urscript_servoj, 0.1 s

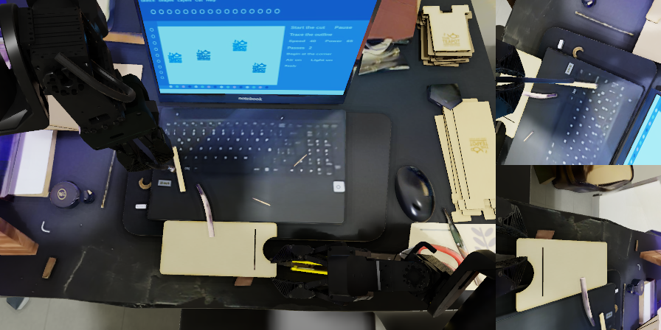R joints 13 -32 41 -96 15 -1 41, 153 17 35, -2 78 -62, 100 3 1, 25. L joints -67 65 -93 -116 161 12 72, 296 207 191, -15 -6 -99, 39 -92 0, 8. Camera 153 30 716, 27 7 -96, 6 -100 -6
servoj([0.2245, -0.5625, 0.7128, -1.6804, 0.2700, -0.0241, 0.7105]) # right
rq_move(188) # right
servoj([-1.1737, 1.1277, -1.6319, -2.0320, 2.8146, 0.2181, 1.2619]) # left
rq_move(234) # left

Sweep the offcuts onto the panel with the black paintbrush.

rq_move(205) # right
servoj([-1.1813, 1.1223, -1.6258, -1.9903, 2.8287, 0.2408, 1.2578]) # left
rq_move(255) # left
